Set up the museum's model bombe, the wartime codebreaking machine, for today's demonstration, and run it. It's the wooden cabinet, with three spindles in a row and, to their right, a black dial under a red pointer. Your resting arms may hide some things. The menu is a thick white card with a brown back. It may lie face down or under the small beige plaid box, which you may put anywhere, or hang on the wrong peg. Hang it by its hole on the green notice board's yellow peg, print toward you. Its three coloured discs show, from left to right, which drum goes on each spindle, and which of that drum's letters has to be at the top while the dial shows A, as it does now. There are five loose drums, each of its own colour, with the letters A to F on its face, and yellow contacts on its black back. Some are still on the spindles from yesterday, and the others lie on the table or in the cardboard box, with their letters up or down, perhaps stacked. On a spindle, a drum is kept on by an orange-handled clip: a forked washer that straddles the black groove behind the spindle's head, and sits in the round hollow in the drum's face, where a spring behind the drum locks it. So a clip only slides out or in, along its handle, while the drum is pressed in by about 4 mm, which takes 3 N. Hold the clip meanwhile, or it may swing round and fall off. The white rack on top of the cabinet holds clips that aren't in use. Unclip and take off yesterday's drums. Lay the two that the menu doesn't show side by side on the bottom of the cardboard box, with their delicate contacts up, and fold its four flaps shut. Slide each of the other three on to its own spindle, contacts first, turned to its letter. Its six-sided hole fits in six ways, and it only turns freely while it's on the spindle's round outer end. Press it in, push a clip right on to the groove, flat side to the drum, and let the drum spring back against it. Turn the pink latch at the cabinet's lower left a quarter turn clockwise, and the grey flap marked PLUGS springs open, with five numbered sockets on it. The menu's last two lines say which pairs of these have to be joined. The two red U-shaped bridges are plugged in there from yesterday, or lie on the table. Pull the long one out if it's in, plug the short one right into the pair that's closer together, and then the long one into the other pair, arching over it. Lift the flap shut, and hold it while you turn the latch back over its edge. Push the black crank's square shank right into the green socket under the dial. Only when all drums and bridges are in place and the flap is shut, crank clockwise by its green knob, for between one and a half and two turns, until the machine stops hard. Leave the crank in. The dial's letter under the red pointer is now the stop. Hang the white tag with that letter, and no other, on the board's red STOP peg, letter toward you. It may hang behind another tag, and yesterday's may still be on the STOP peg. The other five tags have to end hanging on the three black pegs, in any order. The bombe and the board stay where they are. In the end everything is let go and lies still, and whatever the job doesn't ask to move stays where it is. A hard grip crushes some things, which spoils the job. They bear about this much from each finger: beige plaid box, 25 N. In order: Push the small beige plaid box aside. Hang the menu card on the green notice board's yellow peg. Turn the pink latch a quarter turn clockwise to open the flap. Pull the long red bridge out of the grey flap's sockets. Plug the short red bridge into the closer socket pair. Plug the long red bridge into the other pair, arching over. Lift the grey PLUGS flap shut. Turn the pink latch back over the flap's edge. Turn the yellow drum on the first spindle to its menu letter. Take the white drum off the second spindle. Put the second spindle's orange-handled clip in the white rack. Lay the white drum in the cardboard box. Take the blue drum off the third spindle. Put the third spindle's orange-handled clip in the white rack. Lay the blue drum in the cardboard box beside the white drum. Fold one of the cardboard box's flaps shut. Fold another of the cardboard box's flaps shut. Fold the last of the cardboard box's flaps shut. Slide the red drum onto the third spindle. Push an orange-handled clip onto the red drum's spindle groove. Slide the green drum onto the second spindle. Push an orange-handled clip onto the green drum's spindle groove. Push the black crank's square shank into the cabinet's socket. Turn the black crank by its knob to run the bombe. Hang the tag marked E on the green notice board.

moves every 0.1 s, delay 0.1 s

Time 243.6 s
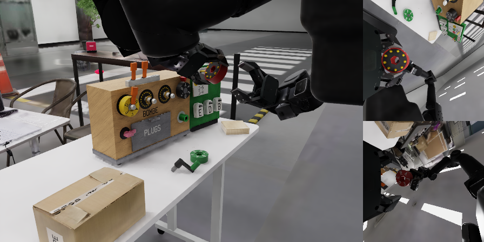C520 R536542457414452480527427562079e642530517 L525539455574542552563429468066e492500348

R495507498493492495500
R494506498493492495500
R496504499496495497500
R498503500
R499502500
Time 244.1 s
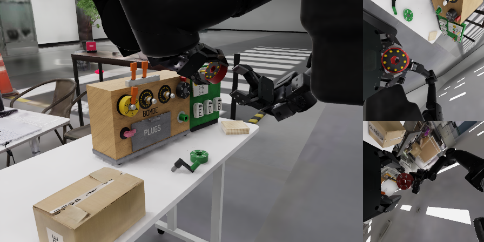C520 R534544456414455476515432572079e639529519 L525539455574542552563429468066e492500348

R500502499e503502497
Re503502497
hold
hold
hold
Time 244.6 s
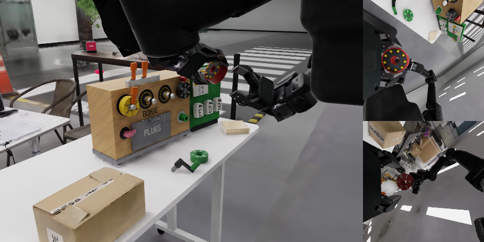C520 R534544456414456476514432572079e639530518 L525539455574542552563429468066e492500348

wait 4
R489494498
R480490495501500500500
R481489497
R485491498
R486492498
R488492498
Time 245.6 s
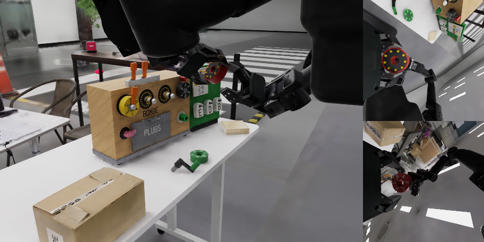C520 R527541454414456475514431572079e635532517 L525539455574542552563429468066e492500348

R490493498
R493495499501501500500
R494496500
R494496499
R493495499
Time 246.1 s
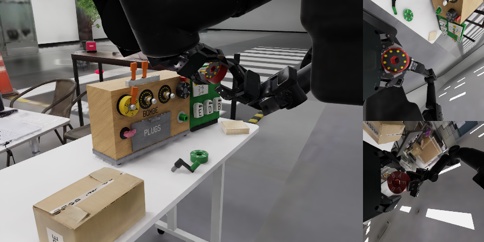C520 R523539453413457475514431571079e633533516 L525539455574542552563429468066e492500348

R492495499
R495496500
R498498500
hold
R499499501499500500492
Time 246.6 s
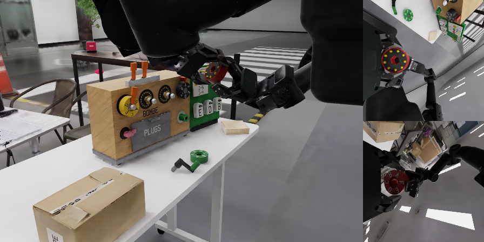C520 R521538452413457475514431571079e632534516 L525539455574542552563429468066e492500348

R499500501499500500492
R499500501500500500484
R500499501500500500484
R500500500500500500484
R500500499500500500484
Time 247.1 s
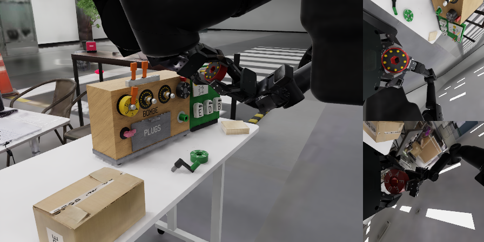C520 R520537453413456475514431571066e632534516 L524539454574542552563429469066e492500348

R500500499500500500492
R500500499500500500492
R500500500500500500492
hold
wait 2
L500499500500500500515
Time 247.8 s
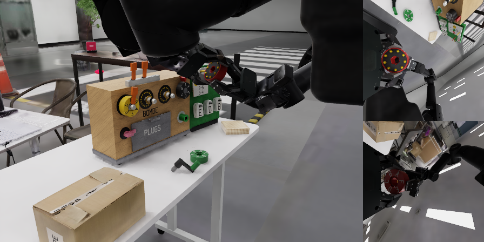C520 R520537453413456475514431571066e632534516 L524539455574542552563429469066e492500348

L500499500500500500515
L499500499500500500512
L498501499
R500511508503500492490 L490497494
R500522516507500485490 L483492488
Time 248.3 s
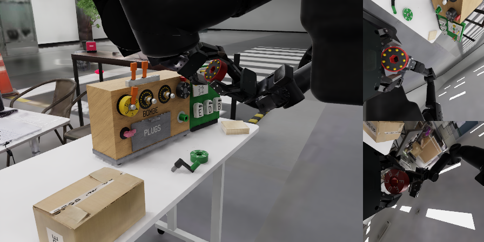C520 R520538452413459475512430571066e632533517 L524538454575541552562429468080e492500348

R501526524508501483490 L478489486
R502525524508501483490 L477489486
R502522522508500484490 L479491487
R501522522508500484490 L481492489
R500521523508501484490 L489496494
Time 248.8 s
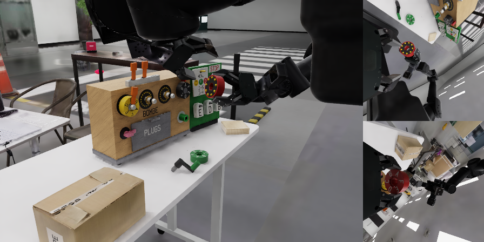C520 R521553462405492471488421560066e639525524 L516533448575541552562429468080e493495344

R501520522508501484490 L495500498
R501521522508500484490 L498501499
R500521522508500484490
R499521523508501484490
R499520522508501485490
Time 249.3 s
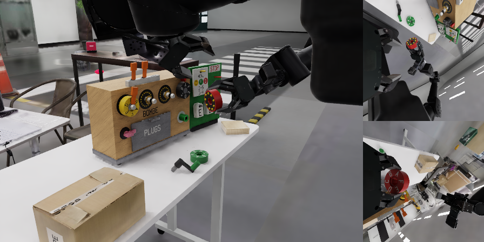C520 R522566473408528472462421548066e641519529 L514532447574542552563429468080e493494343

R499520522508500485490
R499520523508500484490
R499520523508501484490e493501501
R498519522508501485490e491504500
R498520521508500485490
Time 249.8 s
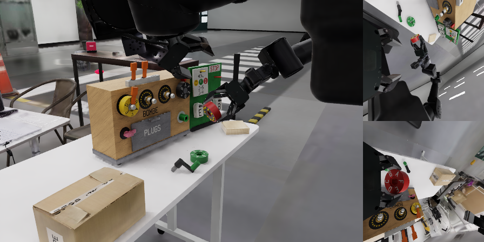C520 R523580484422559479438431537066e638517531 L514533447574542552563429468080e493494343

R498521523508500484490
R498522522508501484490
R498522521508500484490
R499522520508500484490
R498522523509500485490
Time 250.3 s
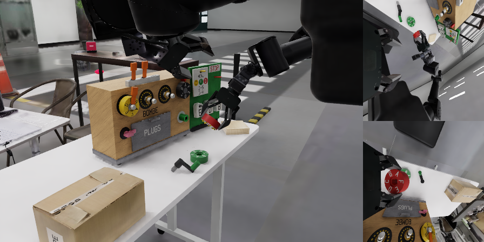C520 R524592494445583489419449529066e628519531 L513533447574542552563429468080e493494343

R498522521508500484490
R499523522508500484490
R498522522509500484490
R499523523509500483490
R497520521508500485490
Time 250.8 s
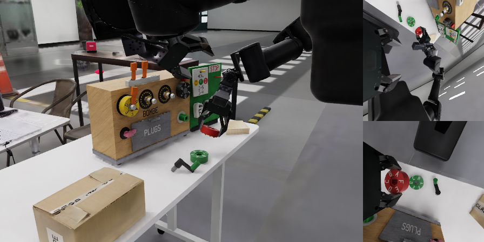C520 R525605505474596502406474523066e613520530 L513533447574542552563429468080e493494343

R498517519507500488490
R498514515505500491490e481503492
R499507508503500495490
R499506506502501496490
R500507507503500495490
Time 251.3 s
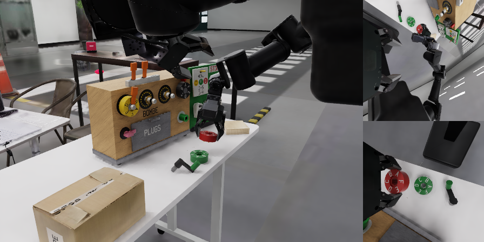C520 R525612512491599511403489521066e602521527 L513533447574542552563429468080e493494343

R500507508503500495490
R500506507502500495490
R500505506502500496490
R499505506502500496490
R500506505502500496490
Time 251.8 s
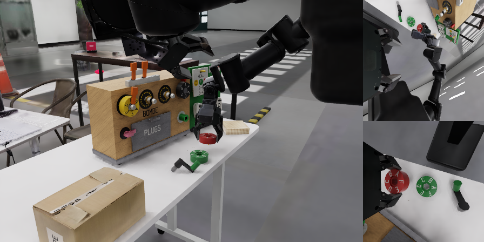C520 R525616515500599515402497521066e597521525 L513533447574542552563429468080e493494343

R499504505502500497490
R500502502
hold
hold
hold
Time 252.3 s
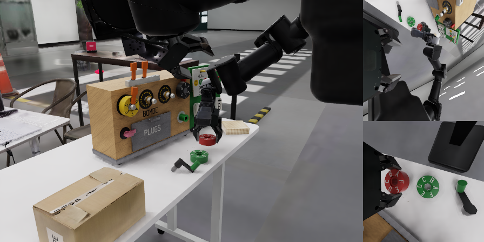C520 R525617516503599517402500521066e594522523 L513533447574542552563429468080e493494343

R500511502502500500490
R500521503504500500490
R502520500
R502512498
R501508500
R501508499
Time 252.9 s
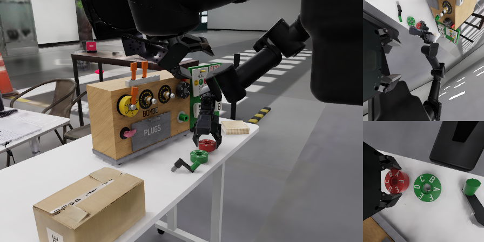C520 R525624517503598520402499521066e592524520 L513533447574542552563429468080e493494343

R501506499
R500503499
R500501500500500500514
R500500500500500500513
R500500499500500500510
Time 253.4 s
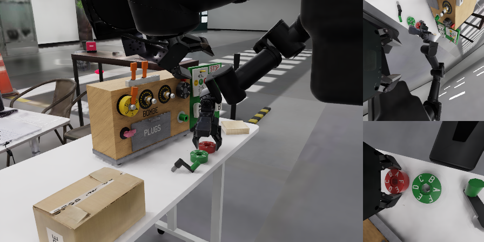C520 R525625517503598520402499521071e592525519 L513533447574542552563429468080e493494343

R500500499
R501490500
R501481500
R499470502
R499465501
